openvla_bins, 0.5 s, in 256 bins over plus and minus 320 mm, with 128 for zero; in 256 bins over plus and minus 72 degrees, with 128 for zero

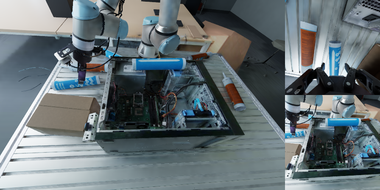R -308 -89 566, -42 62 66, 30 78 -55, 76. Camera 486, 10 -60 -80

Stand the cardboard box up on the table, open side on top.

128 128 128 128 128 127 220
